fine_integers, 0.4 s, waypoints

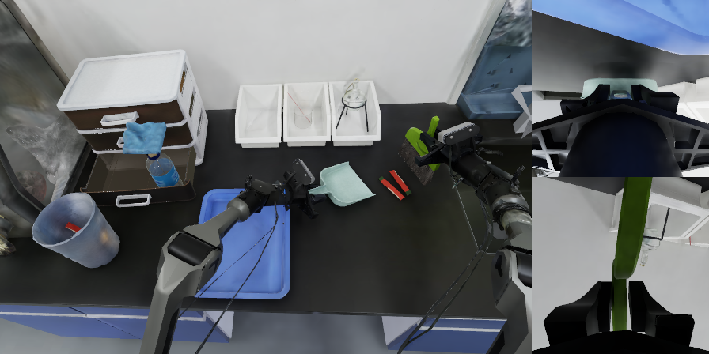R 598 -339 200, 91 34 -24, -37 92 -13, 16. L 510 -51 55, 40 -73 -55, 88 48 0, 26. Camera -8 -4 852, 58 11 -81, 7 -99 -9
59788,-33876,19987,-4364,17606,1558,1596,50957,-5113,5486,11276,19046,-6081,2588

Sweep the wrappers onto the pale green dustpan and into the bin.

59801,-33885,19962,-4358,17605,1557,1021,50453,-7743,7676,11555,18071,-6926,0
